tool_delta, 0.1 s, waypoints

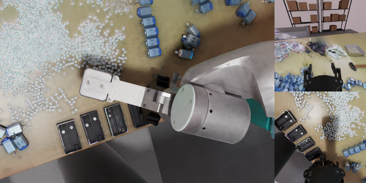R 226 661 -66, 0 100 0, 27 0 96, 3. L -196 440 175, -15 26 95, 99 1 15, 70. Camera 694, 30 95 -8, 95 -30 0

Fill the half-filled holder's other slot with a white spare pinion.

R511489500500500487497
